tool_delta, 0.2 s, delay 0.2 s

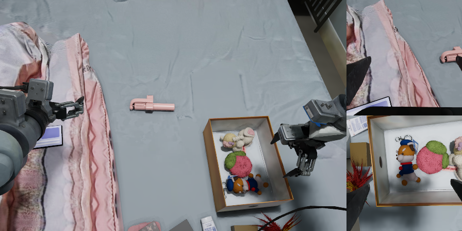R 339 649 213, -25 96 -15, -8 13 99, 101. L -246 587 360, 7 59 80, 100 2 -10, 101. Camera 872, 7 88 46, 100 -8 0

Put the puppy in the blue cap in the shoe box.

done
